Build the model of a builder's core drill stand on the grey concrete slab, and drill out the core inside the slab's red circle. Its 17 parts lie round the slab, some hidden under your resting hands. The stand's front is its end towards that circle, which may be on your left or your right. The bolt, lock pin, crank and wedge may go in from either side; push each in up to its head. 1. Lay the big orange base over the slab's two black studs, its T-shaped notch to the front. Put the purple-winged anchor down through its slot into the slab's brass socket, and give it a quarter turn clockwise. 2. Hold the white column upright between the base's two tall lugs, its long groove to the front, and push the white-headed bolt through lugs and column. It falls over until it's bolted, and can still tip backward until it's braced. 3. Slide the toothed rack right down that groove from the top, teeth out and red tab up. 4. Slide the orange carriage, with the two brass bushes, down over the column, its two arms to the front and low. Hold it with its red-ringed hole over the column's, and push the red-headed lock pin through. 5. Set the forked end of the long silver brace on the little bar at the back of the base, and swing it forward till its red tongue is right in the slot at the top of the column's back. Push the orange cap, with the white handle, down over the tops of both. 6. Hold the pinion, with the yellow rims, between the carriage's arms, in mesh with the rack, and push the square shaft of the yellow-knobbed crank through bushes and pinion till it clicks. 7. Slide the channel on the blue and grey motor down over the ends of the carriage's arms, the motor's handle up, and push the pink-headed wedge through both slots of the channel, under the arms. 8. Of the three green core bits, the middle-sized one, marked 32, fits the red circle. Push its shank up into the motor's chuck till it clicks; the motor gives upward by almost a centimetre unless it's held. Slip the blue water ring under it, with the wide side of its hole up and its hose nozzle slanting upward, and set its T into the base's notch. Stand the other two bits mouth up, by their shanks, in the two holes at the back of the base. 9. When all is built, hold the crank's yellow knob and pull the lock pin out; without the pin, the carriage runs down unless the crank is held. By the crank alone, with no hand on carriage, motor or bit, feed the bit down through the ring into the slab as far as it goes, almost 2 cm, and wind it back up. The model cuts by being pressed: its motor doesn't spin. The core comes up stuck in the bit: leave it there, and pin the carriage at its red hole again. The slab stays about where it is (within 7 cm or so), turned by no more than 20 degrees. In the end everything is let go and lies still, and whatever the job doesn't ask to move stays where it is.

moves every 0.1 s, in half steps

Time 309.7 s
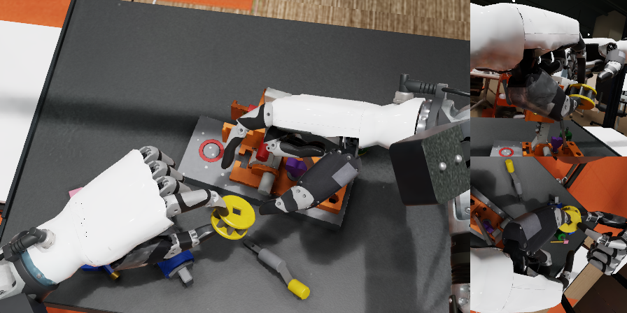C566 R505629301431556454437484576048e550616259 L497635294587548514459584464021e418622249

R506510497
R504508497
R502504500
hold
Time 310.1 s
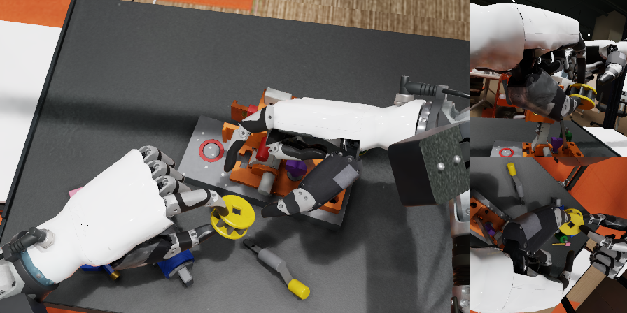C566 R505630301432556454437486576048e551617257 L497635294587548514459584465021e418622249

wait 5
R514512498503514504500
R526524498506526509500
R531536493506538511482
R528536495507540515482
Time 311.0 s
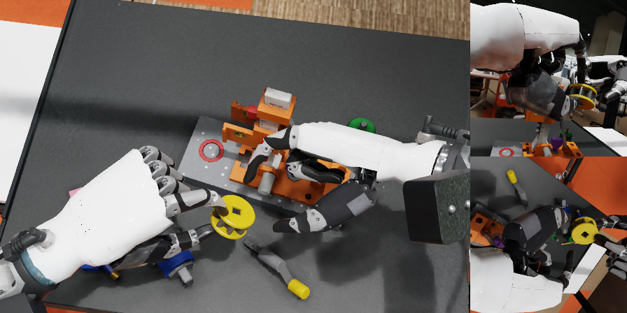C566 R510637299422553465451485586043e555623248 L497635294587548514459584465021e418622249

R525538494506542513492
R521538494506542513500
R521538494506544509500
R519538495504544510500
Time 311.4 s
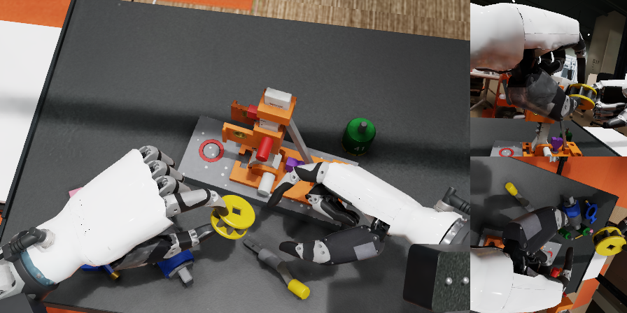C566 R514646296413547487477483596038e556629233 L497635294587548514459584465021e418622249

R517538493503546508500 L500494526491492510490
R517538491503546508500 L503490552483486519490
R517538491503546506500 L501490569476482526490
R517538491503544506500 L501498567472480527490
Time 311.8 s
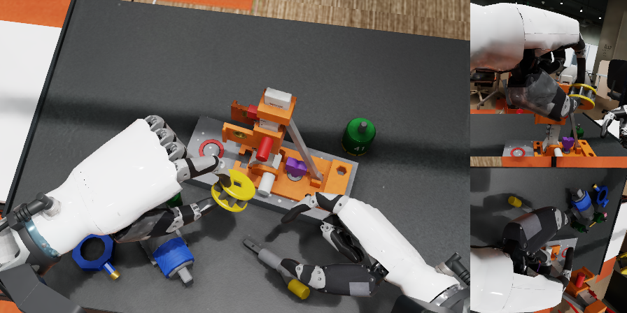C566 R516654294410542512505483598038e552633219 L498634302580559515453575454021e418620253

R516540489503546504500 L498504563470480527490
R516540487502546502500 L496506561470480527490
R514540486500544502500e462506439 L496506560468480530490
R512542484500544502500e459504448 L495508556468478530490
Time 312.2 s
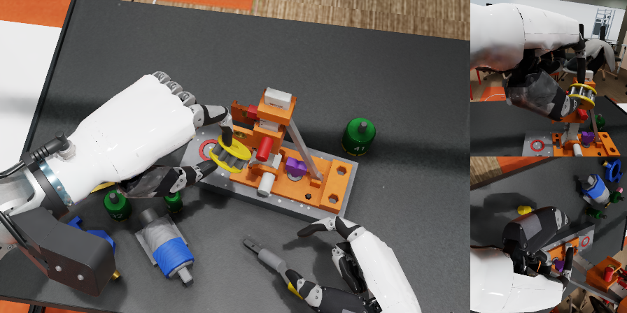C566 R520662292416540537533483593038e545635208 L498633312567573512447558438021e421617260

R505546483498542502500 L493506554468478528490
R499548480498542502500 L490508552468476528490
R494550487498540500500 L491506554470474527490
R486556490496536501500 L489508555470472527490
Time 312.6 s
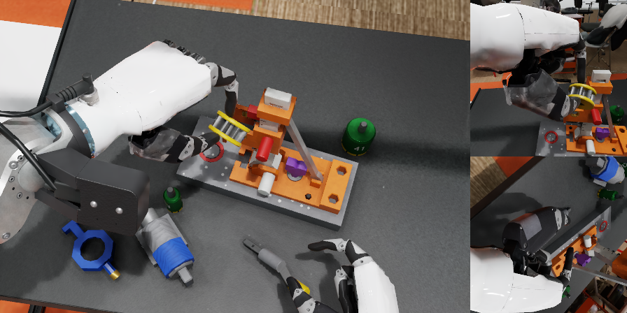C566 R522669291429538559557483580038e537637203 L498633320554584505448538423021e427613269

R479554497496520501500 L488510553472472527490
R472550501494508501500 L488510551472470527490
R473532498 L492514550472468529490
R475516494 L494516550474468529490
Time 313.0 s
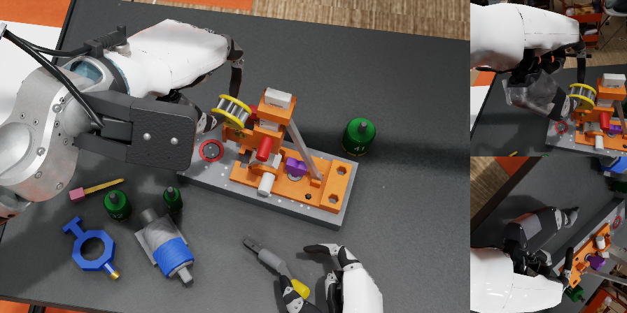C566 R521675293434540564564485575038e532639204 L500634326541591495455515412021e436608277

R480506489 L491522546482470525490
R480504491 L488524540487474520490
R482504491 L489520532493478517490
R482504491 L492510528496484513490
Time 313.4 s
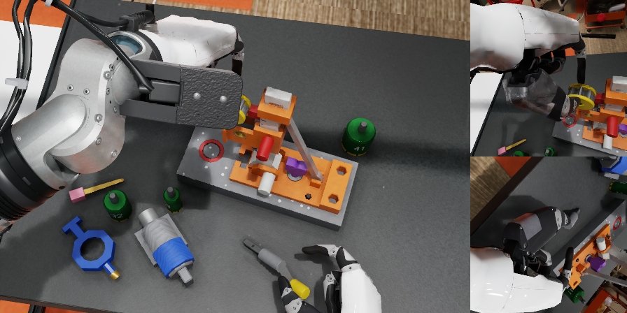C566 R520676292434540564564485576038e532639204 L500638330533594490465502406021e444605281

R485502492 L493508519502490510490
R489502494 L492506515503494506490
R495500497 L494504515507496505490
L497506517507498503490
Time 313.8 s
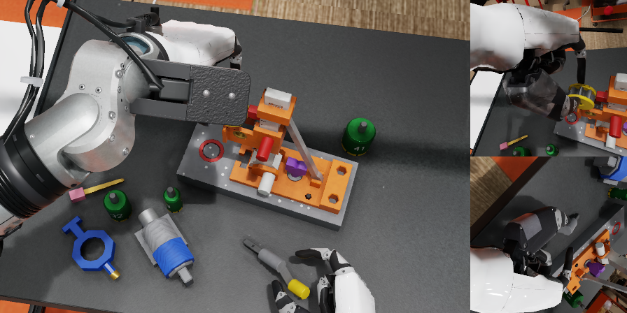C566 R519676291433540563563486577038e532639204 L500641331531594488468499405021e446605281

L496506515507498503490
L496498515507498503490
L496492515507498505490
L496490515507498505490
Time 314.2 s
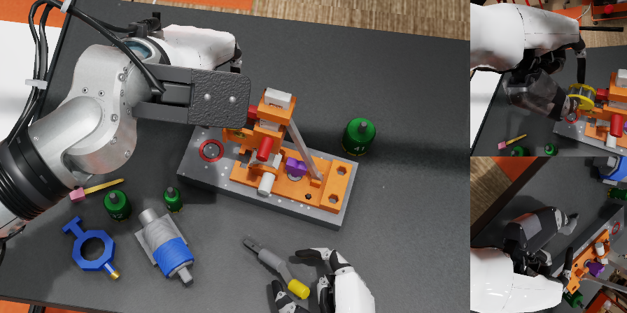C566 R518676291433540563563485577038e532639204 L500643331531594488468498405021e446606281

L496488515509498505490
L496486513509498503490
L498488511506498501490
L499492506
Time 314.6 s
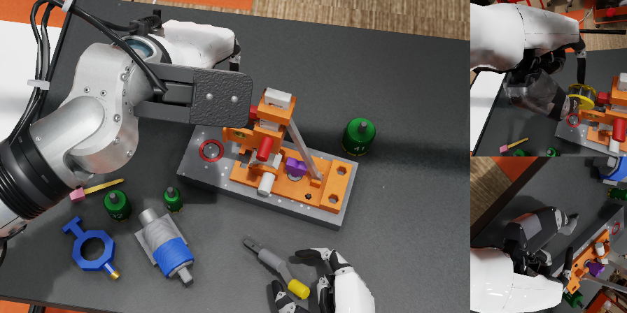C566 R518676291433540562563486577038e532639204 L499642332530595491469500405021e447606281

L499494506
L499496504
hold
hold
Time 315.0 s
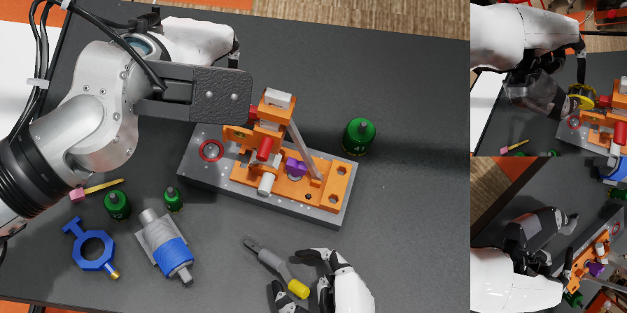C566 R518676291433540562563486577038e532639204 L499642333530595492469501405021e447606282

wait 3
R491514506
R484526511
R480532513
R478530514
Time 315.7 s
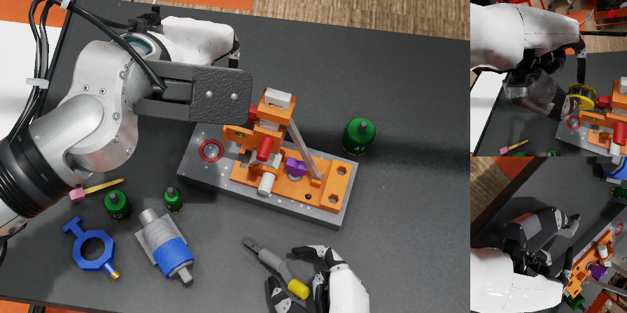C566 R517679293434540563563485576038e531640207 L499642333530595492469501405021e447606282

R483522509
R487516506
R492508503
R494502503
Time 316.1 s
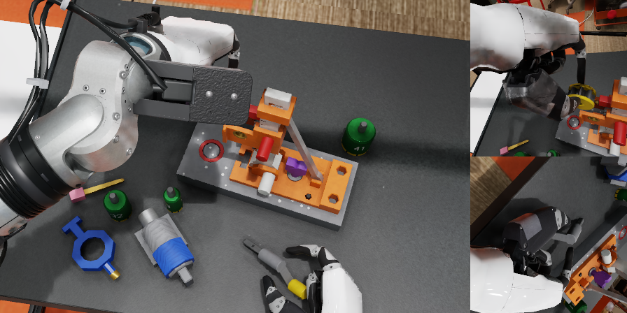C566 R516682294434541563563485576038e531641209 L499642333530595492469501405021e447606282

R493500505502498500484
R491500508502498500484
R493502505500498500474
R494502503500500500482
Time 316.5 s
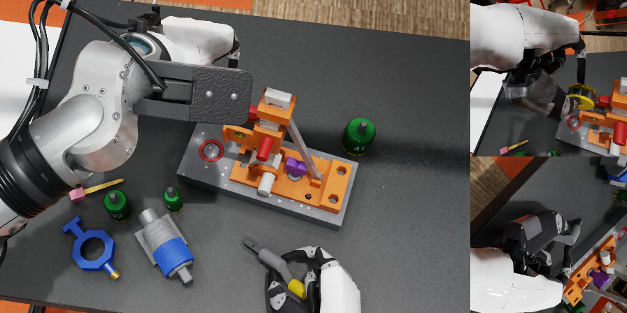C566 R516682295433541563563485576016e531641209 L499642333530595492469501405021e447606282

R496500503500500502490
R496500503500500500490
R496500503500500500490
R498484502
R500466502
R502450502
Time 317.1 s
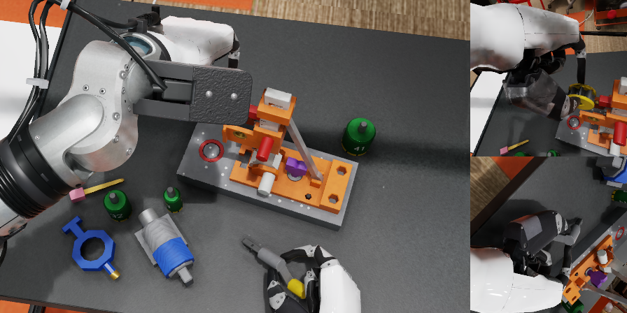C566 R515679294433541562562485577015e530640208 L499642333530595492469501405021e447606282

R503444504
R503460504
R501478504
R500492502
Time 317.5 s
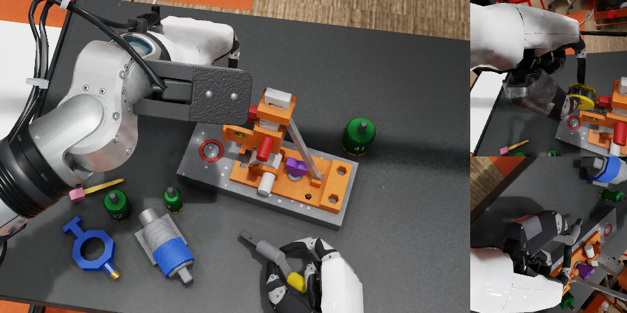C566 R515674295433541562562485577015e530639205 L499642333530595492469501405021e447606282

hold
hold
hold
hold
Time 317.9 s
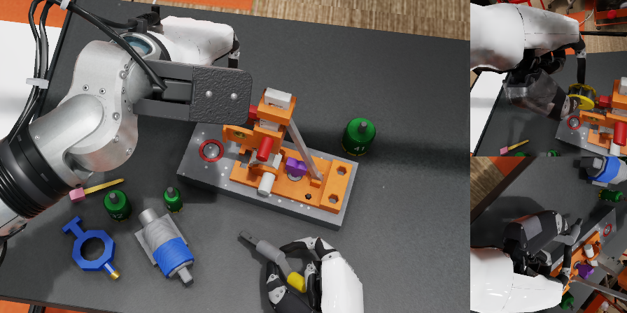C566 R515673295433540562562485577015e530639205 L499642333530595492469501405021e447606282

hold
hold
R497494505504490487490
R491488510508480476490
R488484512509472468490
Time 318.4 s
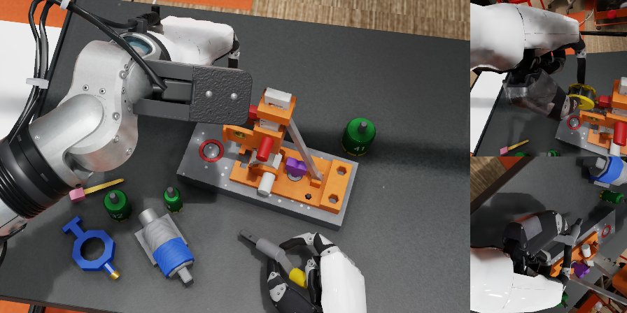C566 R514672296432544559556479580015e532639206 L499642333530595492469501405021e447606282

R484484511509468466490
R483486509508468464490
R485490509508468464490
R489492508508470464490
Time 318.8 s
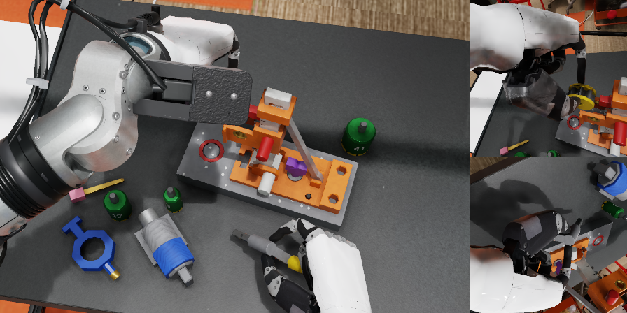C566 R512670297432556548533466588015e538639209 L499642333530595492469501405021e447606282

R489490506506470464490
R489488506506468464490
R489488508508470464490
R493490509508470464490
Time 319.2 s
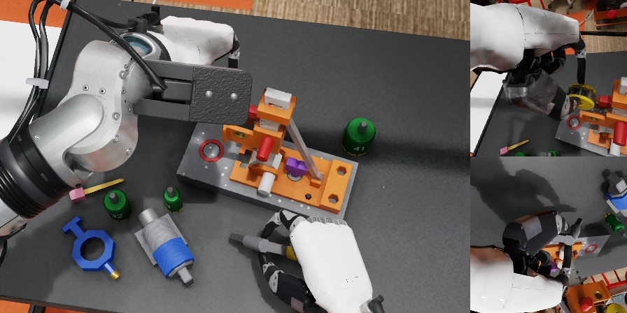C566 R510669298438569537508458591015e543638214 L499642333530595492469501405021e447606282

R491488508508470464490
R491488510508472462490
R491486510508472462490
R493488509508472462490
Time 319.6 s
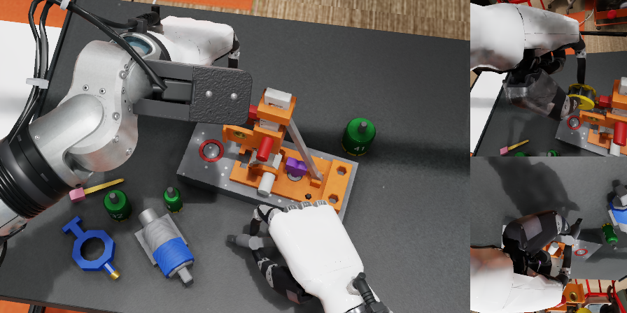C566 R507668298448580529481456588015e548637219 L499642333530595492469501405021e447606282

R498488511508474462490
R496488511510474462490
R496486511510474462490
R496486511510474462490
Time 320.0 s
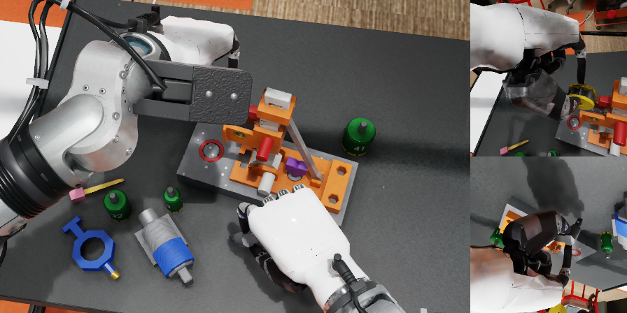C566 R505666299462589525457460581015e551635225 L499642333530595492469501405021e447606282

R498486512510474462490
R498486512510474462490
R498488512510476462490
R498488512512476462490
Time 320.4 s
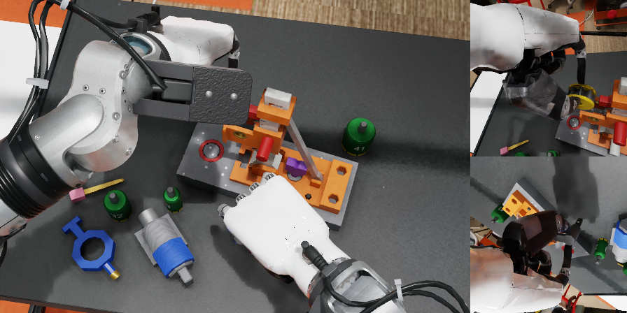C566 R503665299479595524435468569015e553632232 L499642333530595492469501405021e447606282

R498486514512476460490e512478547
R500486514512476460490e510476549
R498486514512478462490
R498488514512478462490
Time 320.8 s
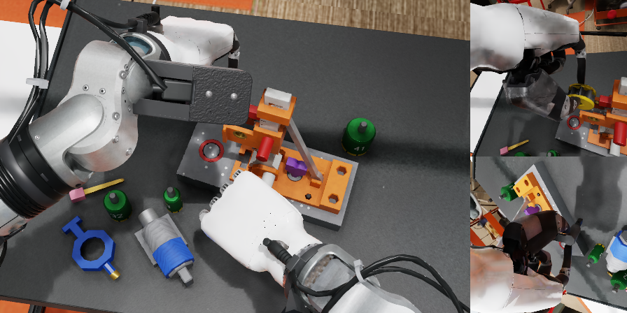C566 R501664300497596527419482555015e554629239 L499642333530595492469501405021e447606282

R501486516514478461490
R499484516514478461490
R499484516514478461490
R497482519514478461490
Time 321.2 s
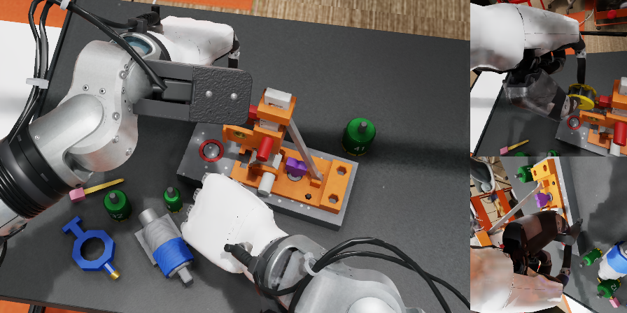C566 R500663300514593534408499540015e552626247 L499642333530595492469501405021e447606282

R499484518516480461490
R499484518516480463490
R501484518516480463490
R499482520518480463490
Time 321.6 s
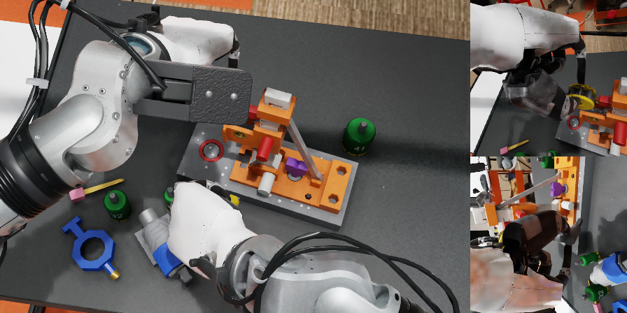C566 R498662301528585544405518526015e549624253 L499642333530595492469501405021e447606282

R501482520518480461490
R503484520518482461490
R501482520518482461490
R504482522520482462490
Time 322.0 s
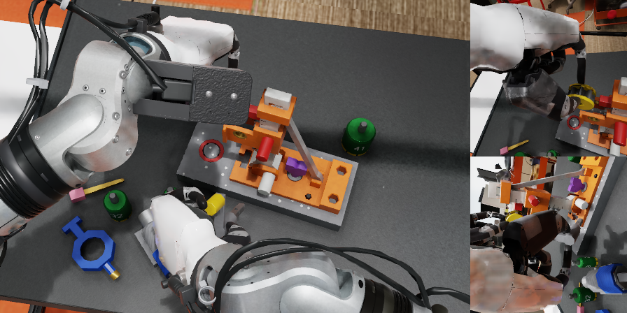C566 R497660301539573556409538514015e545621259 L499642333530595492469501405021e447606282

R504482524522482462490
R502482522522482462490
R502480522522484462490
R502480522524484462490
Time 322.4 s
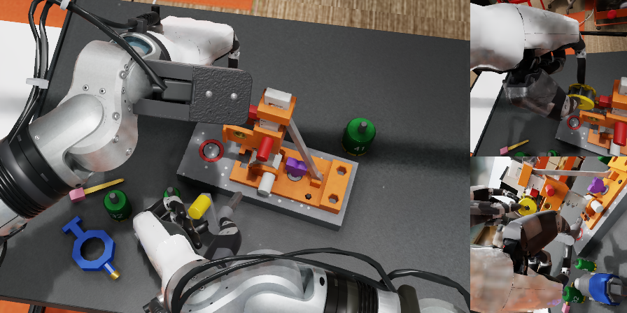C566 R495660301544557569418557505015e540619263 L499642333530595492469501405021e447606282

R504480522524486462490
R504480522526486463490e471480521
R504478522528486463490e471480519
R503480520531486465490
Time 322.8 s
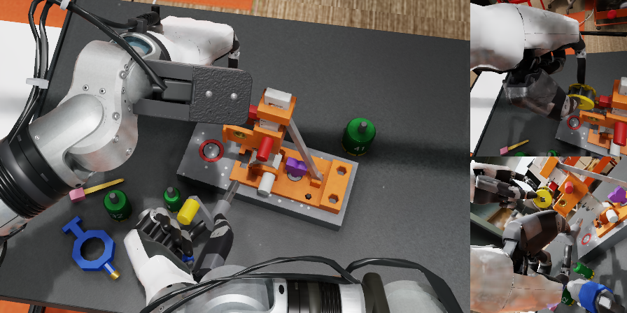C566 R495659302545538581432573504015e535617266 L499642333530595492469501405021e447606282

R504480522531488465490
R507478529533490466490
R510476537534492470490
R510478535527498479490
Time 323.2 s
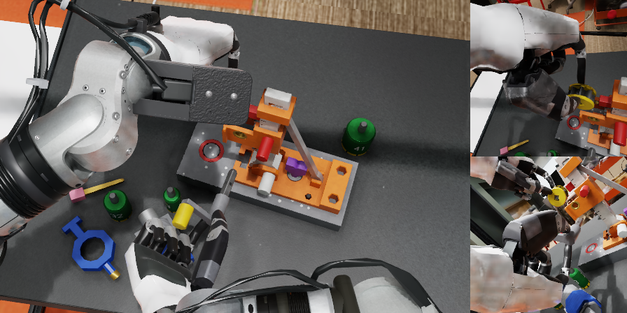C566 R495658303542517589446584509015e531617266 L499642333530595492469501405021e447606282

R510478535520502489490
R510478535513502496490
R510478537512502498490
R508480535510502500490
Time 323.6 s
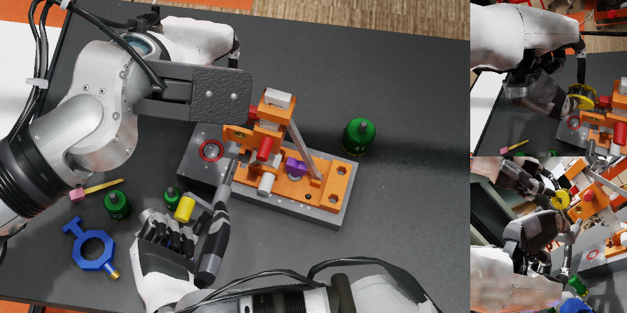C566 R495658306540512591449585511015e530617267 L499642333530595492469501405021e447606282

R508480535512504500490
R505480530510504500490
R506480525510506500490
R504480522508506501490
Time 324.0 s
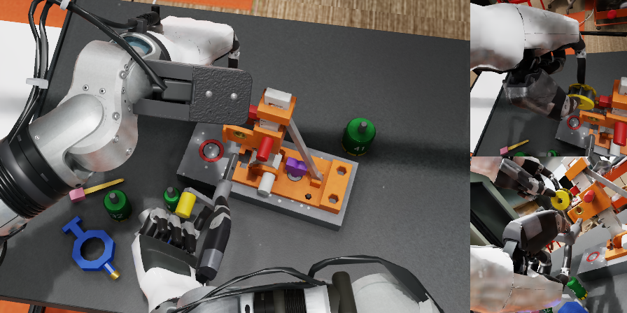C566 R496658307540511591450586512015e531617267 L499642333530595492469501405021e447606282

R504480522509506503490
R504478522509506503490
R503478520509504503490
R501482516507504503490
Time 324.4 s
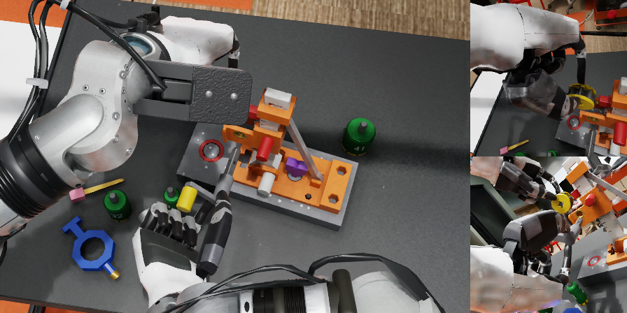C566 R496657308541509591450586514015e530616267 L499642333530595492469501405021e447606282

R500488510
R501494506
R500496502
hold
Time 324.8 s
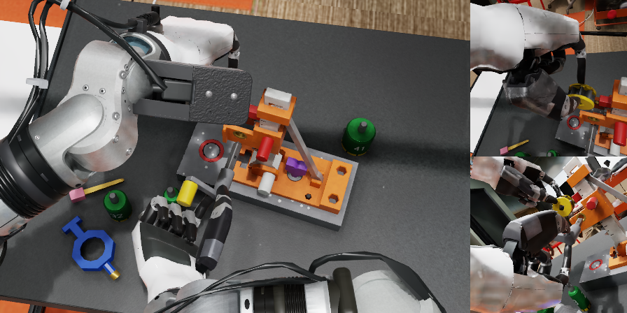C566 R496656309542508590450585516015e530616267 L499642333530595492469501405021e447605282

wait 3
L502502500496502501490
L502504502492502499490
L500508502492502499490
L502510500
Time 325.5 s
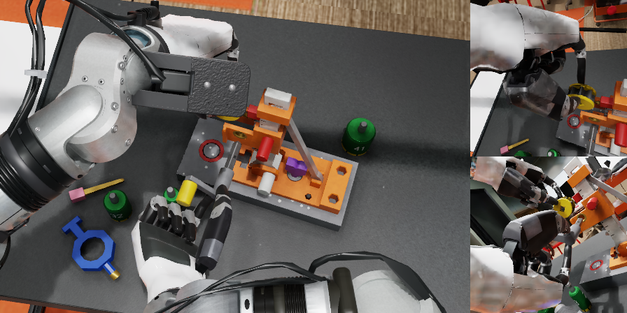C566 R496655309542508591450585516015e530616267 L499642333530595489469499405021e448605282

L504508497
L503510495
L504512497
L504514497
